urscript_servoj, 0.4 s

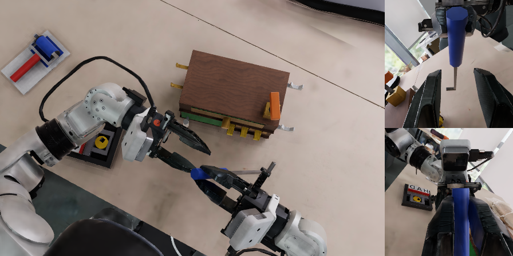R joints -17 -41 12 -22 27 -14 58, 204 -15 179, 5 100 0, 87 -4 50, 16. L joints -28 39 -23 1 -27 -30 -64, 225 9 144, -5 -100 0, -86 4 -51, 31. Camera 146 -27 832, 17 10 -98, 50 -87 0
servoj([-0.3024, -0.7124, 0.2078, -0.3871, 0.4683, -0.2436, 1.0189]) # right
rq_move(206) # right
servoj([-0.4932, 0.6726, -0.3948, 0.0234, -0.4664, -0.5155, -1.1179]) # left
rq_move(158) # left

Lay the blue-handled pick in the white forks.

rq_move(255) # right
servoj([-0.5300, 0.6345, -0.4372, 0.0046, -0.4296, -0.4627, -1.0787]) # left
rq_move(160) # left
